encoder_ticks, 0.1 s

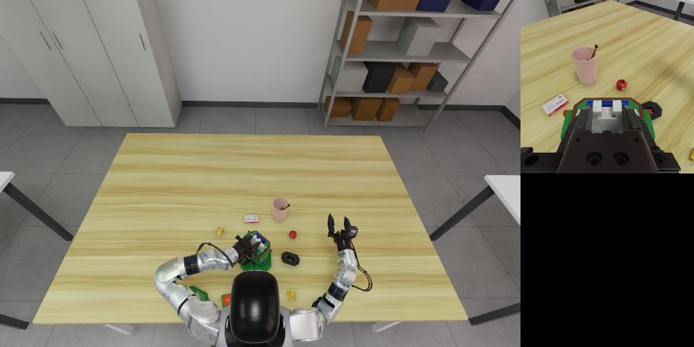R joints -21 -29 -41 -5 39 41 21, 375 -322 262, 100 1 8, -4 94 34, 66. L joints -69 63 -62 -34 80 -26 -34, 303 0 211, 64 -59 -48, -68 -74 0, 32. Camera -130 5 1116, 65 -2 -76, 0 -100 3
1803,1721,1584,1990,2487,2519,2286,66,1264,2769,1342,1659,2963,1752,1656,32

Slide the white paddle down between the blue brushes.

1803,1721,1584,1990,2487,2519,2286,66,1264,2766,1338,1656,2958,1746,1648,47
